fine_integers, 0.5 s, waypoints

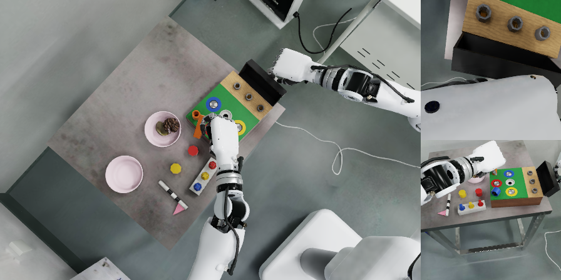R 548 -238 99, 11 32 -94, 95 26 20, 10, tips -38 132 187, -45 163 207, -50 121 152, -70 125 143, -91 131 136. L 551 28 169, 49 -5 -87, 42 -86 28, 11, tips 22 105 201, 22 152 212, 33 118 159, 55 122 155, 77 127 151. Camera 441 145 1001, 12 -11 -99, -69 -73 0
54796,-23802,9859,-17864,-24091,-4954,1041,-3812,13221,18688,-4537,16348,20662,-5002,12139,15201,-7021,12483,14303,-9114,13056,13597,55117,2834,16920,27824,7373,7024,1110,2188,10456,20052,2231,15230,21165,3303,11813,15921,5485,12186,15468,7660,12664,15085

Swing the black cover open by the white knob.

54702,-23637,11975,-17616,-24008,-5090,765,-3813,13210,18692,-4536,16360,20665,-5002,12139,15201,-7021,12483,14302,-9114,13056,13597,54416,1443,17917,28425,5137,16527,0,2187,10444,20055,2231,15232,21166,3304,11813,15921,5485,12186,15467,7660,12664,15085
